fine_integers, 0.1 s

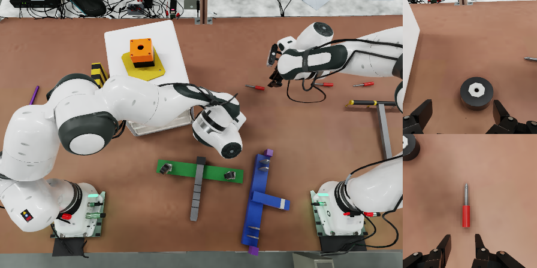R 521 -302 89, 8 23 -97, 96 -27 2, 37. L 393 -52 64, 76 5 -64, 4 -100 -3, 85. Camera -98 20 1039, 36 0 -93, -1 -100 -1
52059,-30192,8877,-23844,-18105,-3057,3738,39333,-5208,6414,-28041,-418,-13080,8519

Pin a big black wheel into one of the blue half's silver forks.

52903,-29639,8233,-23834,-17767,-3282,3800,38615,-7497,5674,-28146,-233,-13686,8530
